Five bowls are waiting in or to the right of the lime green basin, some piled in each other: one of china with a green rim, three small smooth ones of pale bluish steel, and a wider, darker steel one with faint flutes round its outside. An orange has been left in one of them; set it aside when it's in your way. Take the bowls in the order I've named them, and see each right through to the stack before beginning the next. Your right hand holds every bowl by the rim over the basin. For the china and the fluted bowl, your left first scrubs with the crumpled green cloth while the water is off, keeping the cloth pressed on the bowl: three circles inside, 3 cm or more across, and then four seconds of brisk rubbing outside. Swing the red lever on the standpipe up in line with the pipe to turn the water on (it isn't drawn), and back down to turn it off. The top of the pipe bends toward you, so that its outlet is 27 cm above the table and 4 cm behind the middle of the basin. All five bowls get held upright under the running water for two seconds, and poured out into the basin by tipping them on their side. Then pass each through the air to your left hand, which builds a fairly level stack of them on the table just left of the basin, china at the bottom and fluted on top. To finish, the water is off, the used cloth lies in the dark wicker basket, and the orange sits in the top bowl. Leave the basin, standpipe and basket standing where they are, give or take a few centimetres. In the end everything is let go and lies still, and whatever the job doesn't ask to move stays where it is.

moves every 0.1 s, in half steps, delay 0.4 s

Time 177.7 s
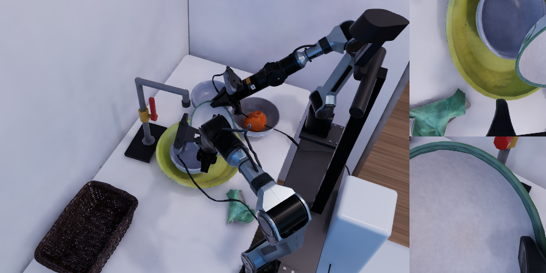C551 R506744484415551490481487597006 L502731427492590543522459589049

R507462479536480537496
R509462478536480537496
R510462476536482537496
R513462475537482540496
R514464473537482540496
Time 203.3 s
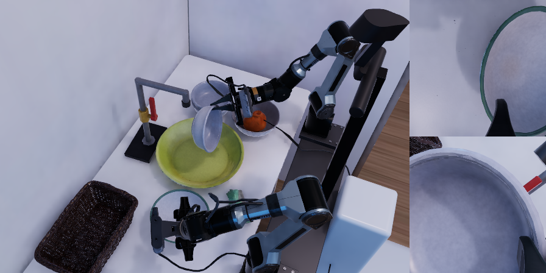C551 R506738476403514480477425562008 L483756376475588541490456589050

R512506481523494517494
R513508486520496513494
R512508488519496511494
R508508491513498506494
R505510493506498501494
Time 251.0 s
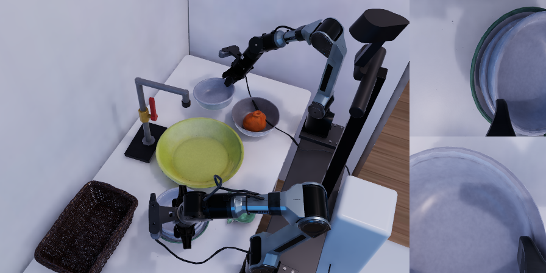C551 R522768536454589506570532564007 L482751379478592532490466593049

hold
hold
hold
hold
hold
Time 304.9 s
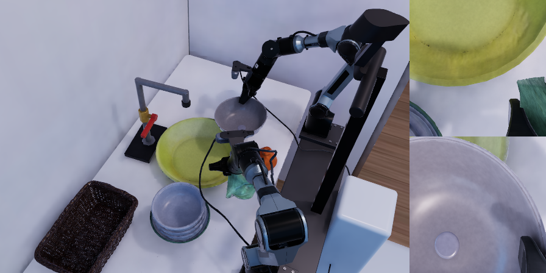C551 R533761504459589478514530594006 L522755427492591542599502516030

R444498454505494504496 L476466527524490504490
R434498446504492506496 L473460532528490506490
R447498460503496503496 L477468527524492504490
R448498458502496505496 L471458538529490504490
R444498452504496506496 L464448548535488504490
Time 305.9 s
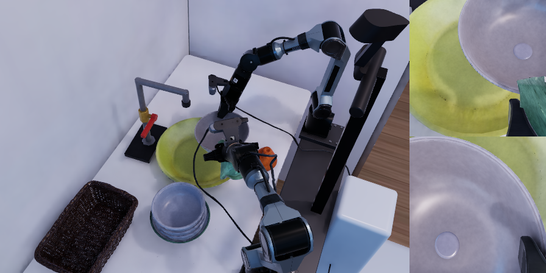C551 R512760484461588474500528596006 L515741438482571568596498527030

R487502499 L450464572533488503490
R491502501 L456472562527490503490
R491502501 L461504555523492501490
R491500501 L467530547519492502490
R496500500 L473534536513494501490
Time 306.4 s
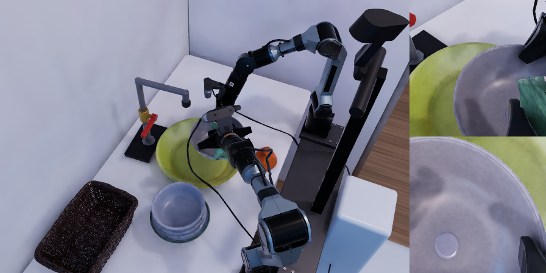C551 R509760481460588474500528596006 L509732449476555580594492534030

L481542524506496502490
L486540518
L487540514
L489538511
L490532509
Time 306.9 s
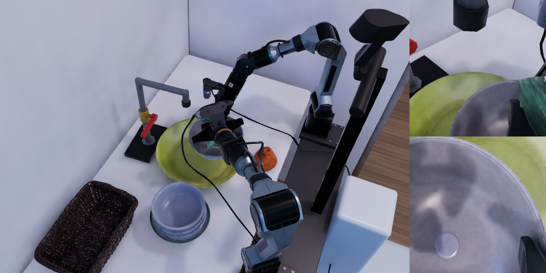C551 R508760481459588475500527596006 L504734459472544585592488536030

L491526507
L491524507
L492522509
L492524509
L492524508
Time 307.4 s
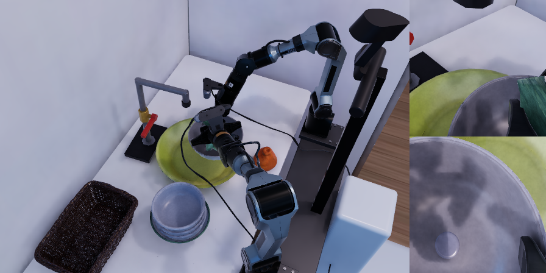C551 R508760481459588475500527596006 L503741461472544585592487537030

L493518506
L495512502
L495508502
L496508500
L496508500
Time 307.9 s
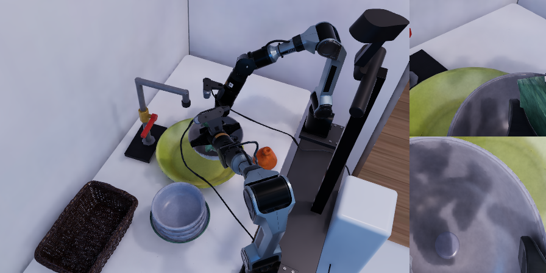C551 R508760481459588475500527596006 L502744463471544585592487538030

L496508500
L496506500
L496504500
L496502498
hold
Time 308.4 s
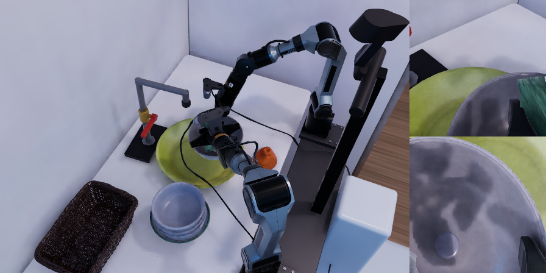C551 R508760481459588475500527596006 L502744463471544585592487538030

hold
hold
hold
L502506501500502500490
L502510501
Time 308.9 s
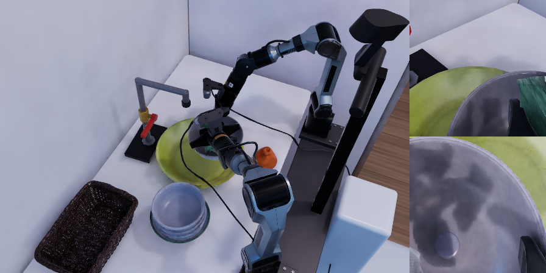C551 R508760481459588475500527596006 L502745463471543585592487538030

L502512501
L502516501
L504516502
L504514502
L504514502
L501516503503500499490
L502514501
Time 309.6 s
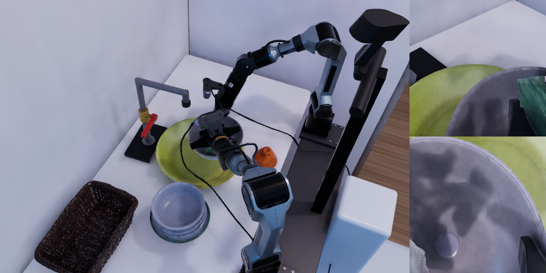C551 R508760481459588475500527596006 L502747463472543586592488537030

L504514502
L504514502500502500490
L504516502
L506520501
L506524501
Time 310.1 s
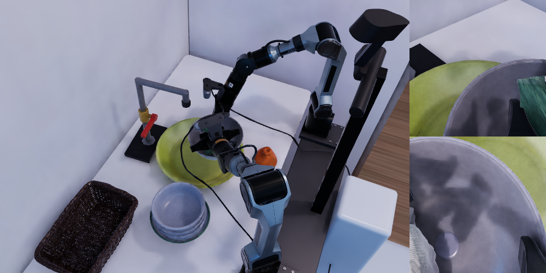C551 R508760481459588475500527596006 L502750463471543586592488537030

L505526498
L507530499
L508534497494502498490
L500500500500500500490
L500500500
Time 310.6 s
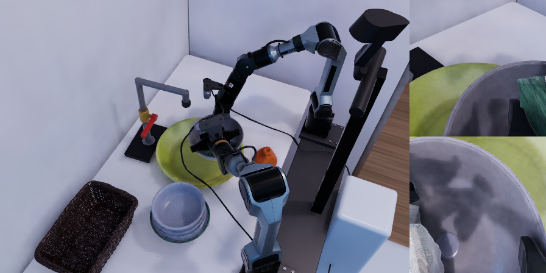C551 R508760481459588476500527596006 L502751464472540587593488536030

L501504498
L501504498
L523508508494506498490
L543512516489512495490
L530512530489510495490
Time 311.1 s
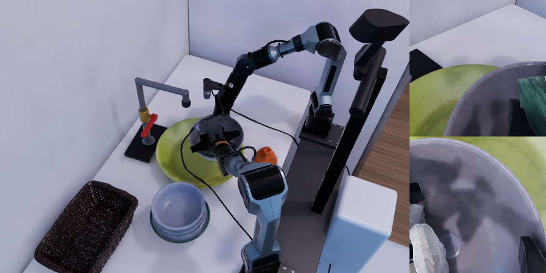C551 R508760481459588476500527596006 L502752464472539588593488535030

L507512540491504496490
L476510525493496497490
L458510506494490498490
L454504480494488498490
L453498462494486498490
L474490450494488498490
L490486437494492498490
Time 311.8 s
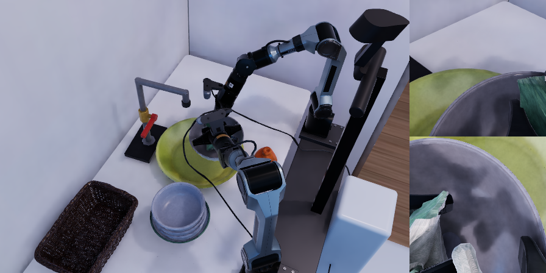C551 R508760481459588476500527596006 L504752470474541587594488533030

L515500439494498498490
L533510444497502497490
L548524464496508498490
R499500508 L561532478494514498490
R499500508 L563530501492516499490
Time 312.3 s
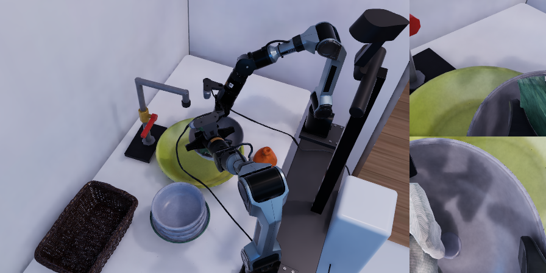C551 R508760481459588475500527596006 L498749463469542585591488540030

R499500508 L560516517494518499490
R498500504 L545512537494514499490
L531508550494512498490
L507518555494506498490
L487526551494500498490
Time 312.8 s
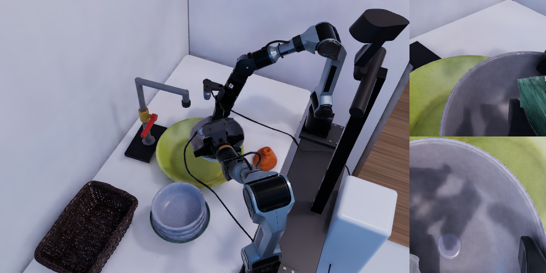C551 R509760480459588475499527596006 L506750459474541587593487534030

L467520536494494498490
R497498497 L451514523496490498490
R497498497 L444510498494486498490
R500500496 L441508481494484498490
R500500496 L454500461494486498490
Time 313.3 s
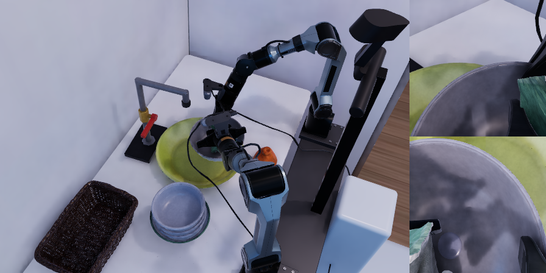C551 R509760481460588476499526597006 L508752468477541588595488530030

L466490446494488498490
L492490438494492498490
L511498435493496497490
R502502501 L534514447494504498490
R504504502 L548526460494508498490
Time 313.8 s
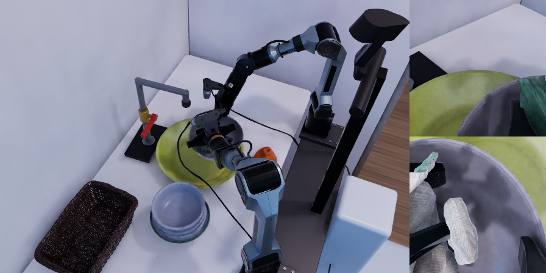C551 R508760481459588475501527596006 L498750467469541586592488538030

R504504506 L559532480494512498490
R501504507 L565534495492516499490
R502502505 L558522516492516499490
L549508532493514497490
L528512547493510495490
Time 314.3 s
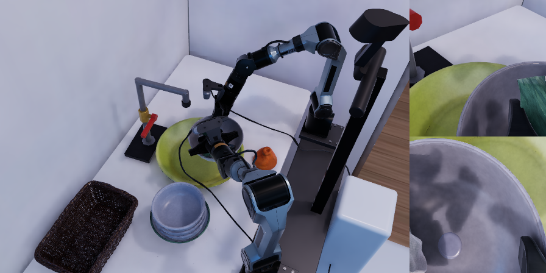C551 R508760480459587475500528596006 L502749459470540587592487538030

L511520555493506495490
L488524549495500496490
L471522542494496498490
L456516522496490498490
L443510506496486498490
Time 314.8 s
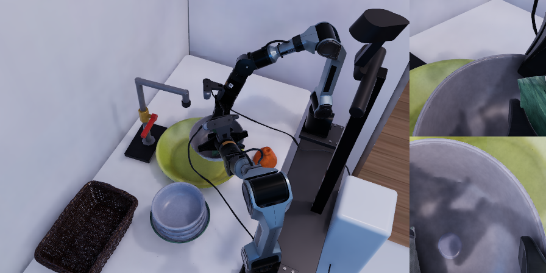C551 R508760481459588475499526596006 L509751464477541588595488530030

L443508480494484498490
L447502462494484499490
L468494447494488499490
L486486437494492498490
L510498437494496498490
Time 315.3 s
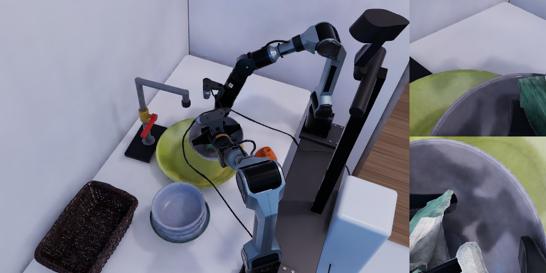C551 R508760481459588476500527596006 L503752470474541587593487534030

L529510443494500498490
L547522461494508498490
R501502507 L559534475494512498490
R501502507 L563532496493516497490
R499500506 L562522513494516498490
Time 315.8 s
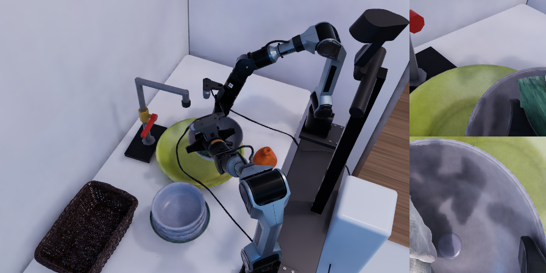C551 R508760480459588475501528596006 L498749461468541585591488540030

R498498506 L547514533493514497490
L534508547494512498490
R496498500 L510516552494506498490
R497498497 L492524553494502498490
R497498497 L470522539494496498490
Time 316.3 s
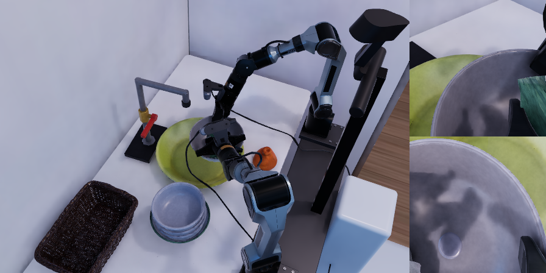C551 R509760480460588475499527596006 L509751460476541588594488532030

R497498497 L456514527496492498490
R497498497 L446510503494488498490
R500498496 L441510486494484499490
R502500496 L452504464492486499490
L465494450494488499490
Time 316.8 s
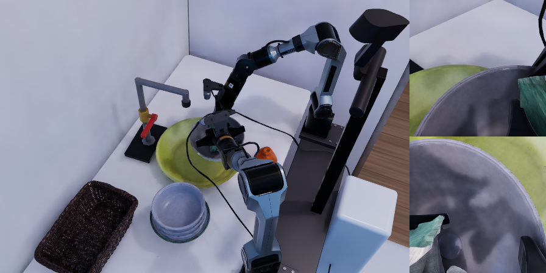C551 R509760481459588476499526597006 L507752470477541588594488531030

L487490440494492498490
L504496434494494498490
L528510445494502498490
L544524454494508498490
R500500504 L540508472494508498490
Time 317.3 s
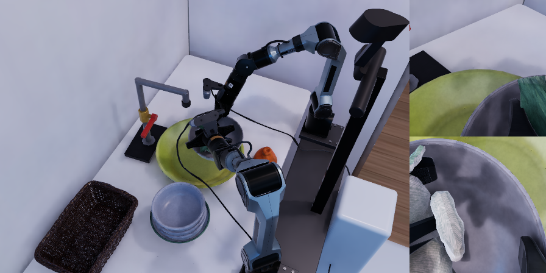C551 R508760481459588475501527596006 L498751466469541586591488539030

R499500506 L530488485492506499490
R499500506 L506450496490502498490
R500502504 L489416504494498498490
L492384499
L502366490
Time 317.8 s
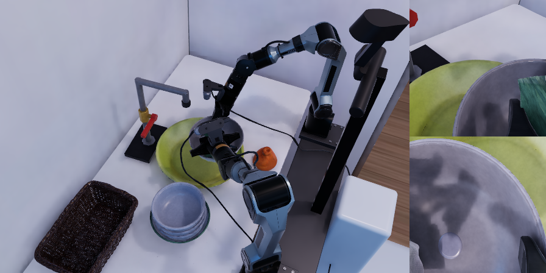C551 R508760480459588475500528596006 L503749458471541586592488537030

L506406487
L504450491
L502484494
L503492497
L503488499
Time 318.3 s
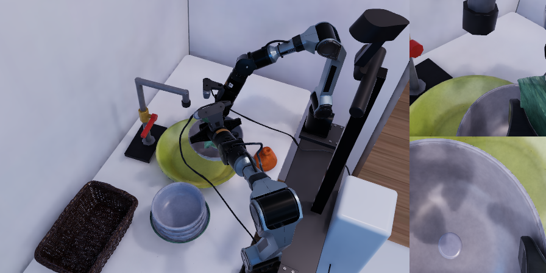C551 R508760481459588475501527596006 L502731458471543585592488538030

L503486499
L503488499
L503492499
L504496500
hold
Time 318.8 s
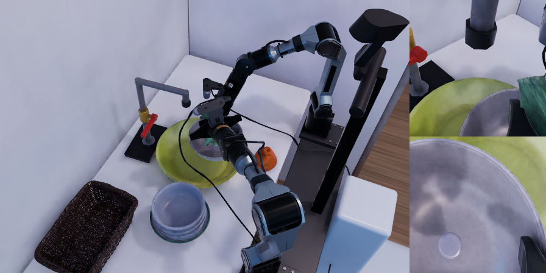C551 R508760481459588475501527596006 L502728457470544585591488538030

hold
hold
hold
hold
L498504490500496496490
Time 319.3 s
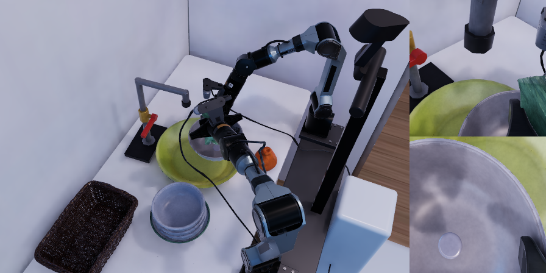C551 R508760481459588475501527596006 L502727457470544585592487538030

L493506482501492492490
L484516461501484483490
L475528441499478476490
L470536428500470470490
L467540425502466466490
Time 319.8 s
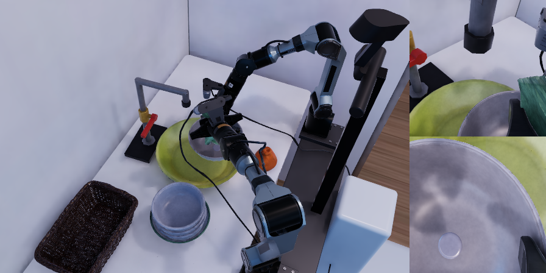C551 R508760481459588475501527596006 L502727457470543585591486539030

R504496502 L468540428506464461490
R506492502499502502496 L468540432505464463490
R514478508499506502496 L468540436504466465490
R521466511499512502496 L471540442505464463490
R530458517499516502496 L471542446506464461490
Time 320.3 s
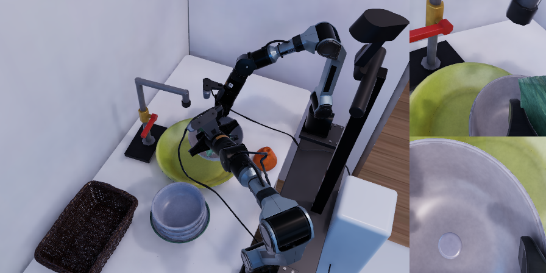C551 R508760481459588475501527596006 L498731444463547580578468554030

R536458522498520499496 L473540451506464461490
R538456523497520501496 L473540456506466461490
R538456523497522501496 L476540459506466461490
R534460521499520502496 L476542466506466461490
R531466520499518502496 L478542471508464462490
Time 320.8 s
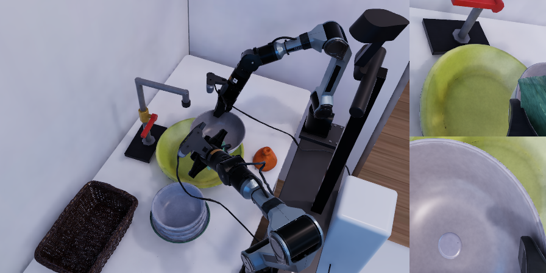C551 R511753482456587477504527596006 L493736434457553574557452567030

R523480517498514499496 L479542478507466459490
R516490513498510499496 L478546484507466459490
R509498508498506499496 L481548494504470460490
R506502507 L481540503507470459490
R504504506 L488530512505476467490
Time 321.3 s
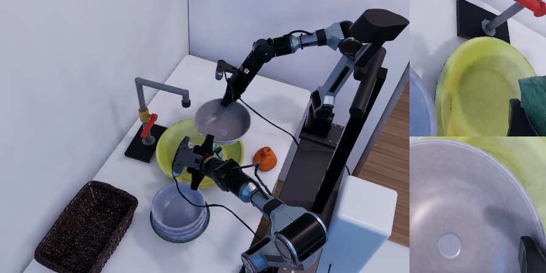C551 R517744485451585482514528595006 L488741428455559567527437573030

R505504504 L496524515504482476490
R503502503 L499520517502488481490
R501502503 L502518516499492487490
L504516517497496492490
L506516516498498495490
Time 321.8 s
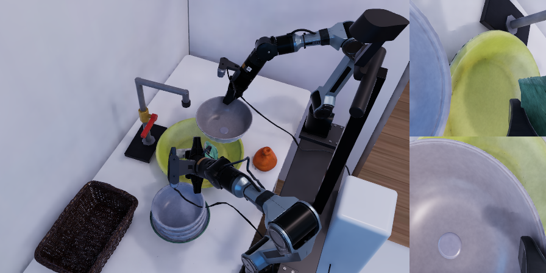C551 R518743486451585483516528595006 L485747427457567561497431572030

L507514514
L502512510
L499510506
L498510504
L499510502
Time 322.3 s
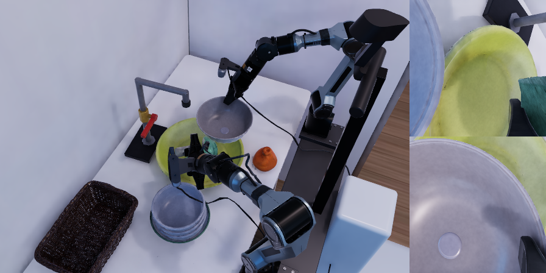C551 R518744486451586483517529594006 L486748431459569560488431571030

L499508502
L499508502
L499508502
L499504502
hold
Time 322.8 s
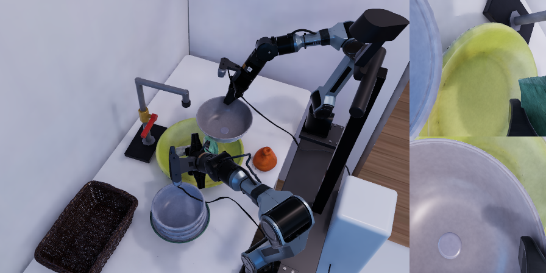C551 R518743486451586483517529594006 L486748431459569560487431571030

hold
hold
L502500505
L504500511
L504500511
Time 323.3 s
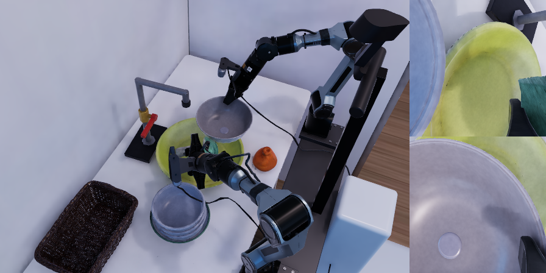C551 R518743486451585483517529594006 L486749431459570559487432572030

L505498513
L505498513
L504498511
L505498513
L508498517
L509498515
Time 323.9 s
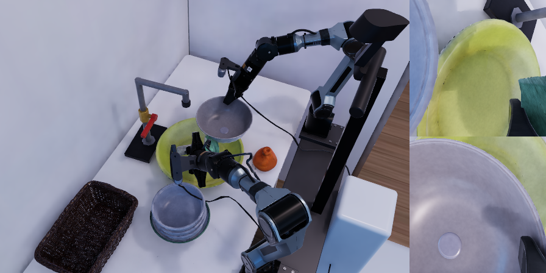C551 R518743487451585483517529594006 L487750433459570559488432572030

R502498496 L500500500
R501498494 L500500500500500500490
R500498496
R500500496
R500500496
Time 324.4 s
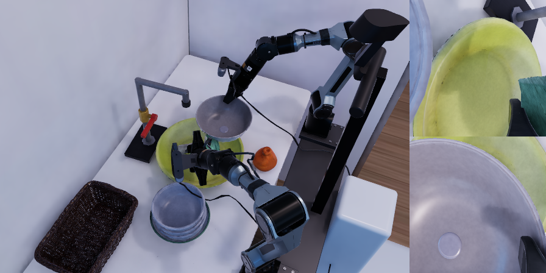C551 R518744488451586484518528595006 L487750435459570558488432573030

hold
hold
L482496523503496499490
L461492546503492499490
L456488551504492500490
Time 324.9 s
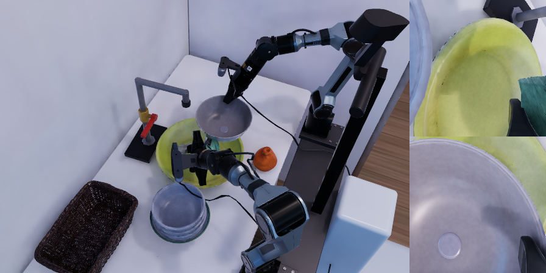C551 R518743488451585484518528594006 L487750435458570558488432573030

R502500496 L490484518506498501490
R502500496 L527482479508504501490
L538484466508506501490
R500502504 L557486468508510501490
R499502508 L572486474508514501490
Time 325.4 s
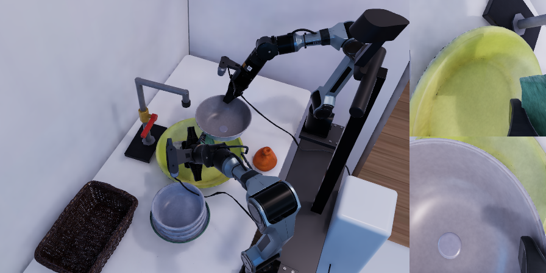C551 R518743488450585484519529594006 L483752439457572555486435574029

R499502508 L564486484506514501490
R499502508 L510488502506504501490
R498500506 L461490520504492500490
L454490522504490500490
L445490537504490500490
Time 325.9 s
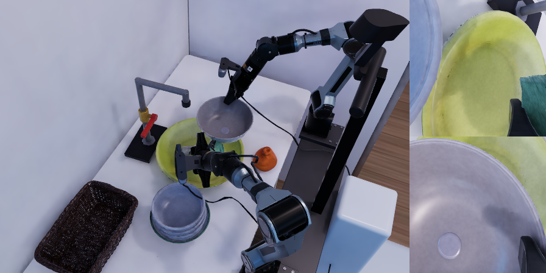C551 R518743486451585482516529595006 L493751432461570559490433574029

L441490551504488500490
R502502496 L448490550504490500490
R504502491 L487486514508496501490
R504502491 L525482476510504502490
R503502493 L537482466508504501490
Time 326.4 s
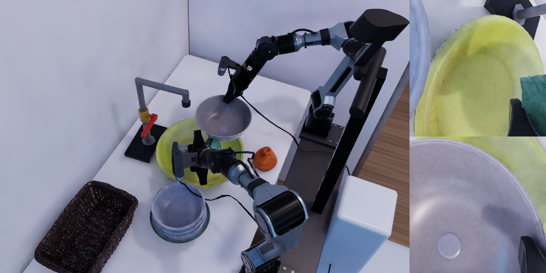C551 R518743488450585484519529594006 L487751436459571557487434574029

L555482467508510501490
R498500506 L570482473508514501490
R496498509500508500496 L564486482506514501490
R495498507 L513486506506504501490
R496498505 L461490520504492500490
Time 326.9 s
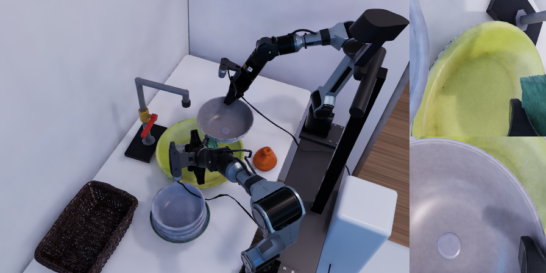C551 R519743485452586482514528595006 L487751434458571556487434574029

R496498500 L454492522504490500490
L447492536504490500490
R502500496 L444492550504488500490
R502500494 L449490552504490500490
R504502491 L487484516508496501490
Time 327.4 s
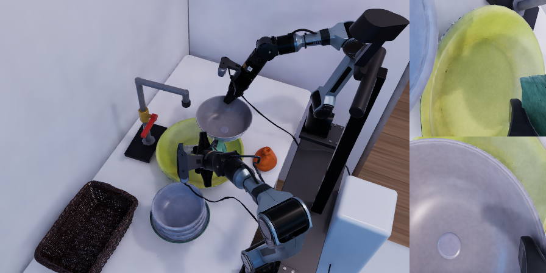C551 R518743487451586484520529594006 L491750434460570559490433573029

R504502491 L525480478510504502490
R503502493 L536482467510506502490
L555482469508510501490
R499500508 L570482473509514499490
R494498515501506503496 L564482482508514501490
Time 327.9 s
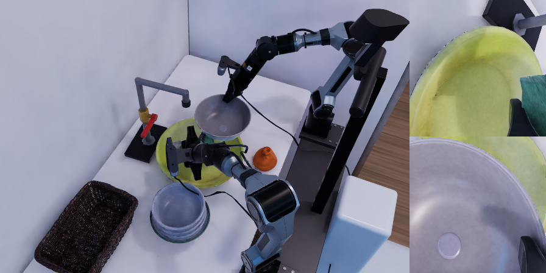C551 R518743487450585484518528594006 L484752438458572555486435574029

R493498512500506504496 L515482506508504501490
R496498505 L463488521504492500490
L454492522504490500490
R503502497 L447492538504490500490
R507504494 L443492552504490500490
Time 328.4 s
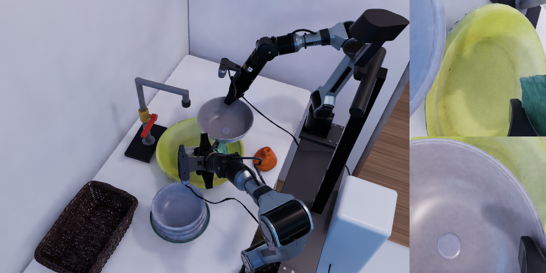C551 R519743486452586483517528595006 L493750432461570559490433573029

R507504494 L449490552504490500490
R507504490499494497496 L487484514508496501490
R508504491500494496496 L524478480510502502490
R508504492 L536480467510506502490
R504504500 L556480470510510502490
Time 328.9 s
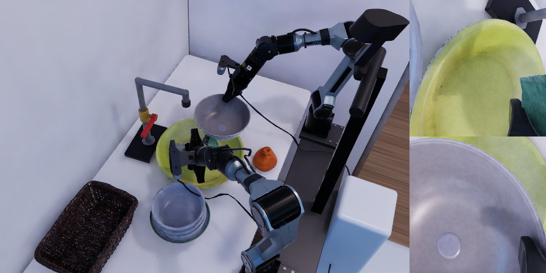C551 R517743488449585485520529594006 L485752438459572555486435575029

R500500504 L572484474509514499490
R495498507 L564484484509512499490
R495498507 L509488504506502501490
R496498505 L461490520504492500490
R497498503 L453490523504492500490
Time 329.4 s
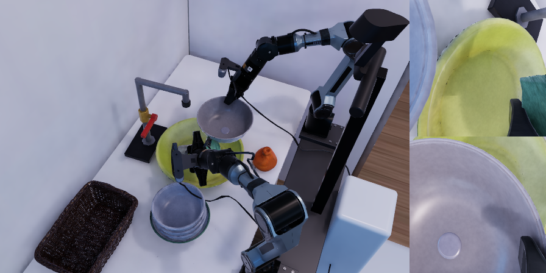C551 R519743486452586483516528595006 L489751434459571557488434574029

R496498500 L445490537504490500490
L443490552504490500490
L449488552507490499490
R501498494 L488484517509496499490
R502498490 L527480479510502502490
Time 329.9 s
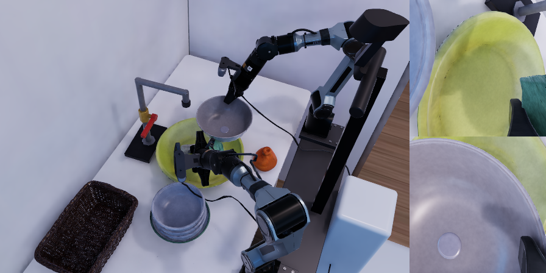C551 R519743487451586484519529594006 L489751435459571558489434574029

R501500494 L536482467510504502490
L557484468508510501490
R497498507 L572484474508514501490
R494498513501508503496 L565484485508514501490
R493496510500508504496 L514482508509504499490
